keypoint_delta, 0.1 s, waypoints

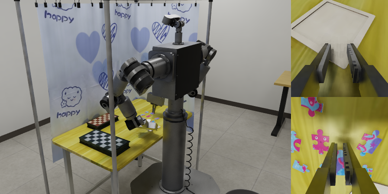R 68 851 1976, -14 99 -1, 83 11 -55, 7. L 35 883 1726, 23 61 76, 96 0 -29, 20. Camera 901, 0 34 94, 100 0 0

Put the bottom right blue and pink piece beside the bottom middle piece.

R559530533538505505523499501 L499501499504503497496503499
